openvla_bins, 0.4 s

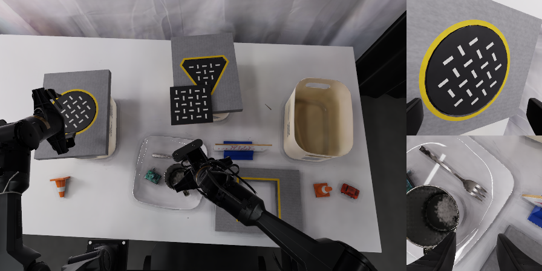R -12 100 723, -17 1 99, 88 -44 15, 40. L -378 -51 676, -11 -27 96, -21 -94 -29, 100. Camera 859, -1 -29 -96

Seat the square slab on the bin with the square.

166 132 134 120 120 94 145 128 128 128 128 128 128 254
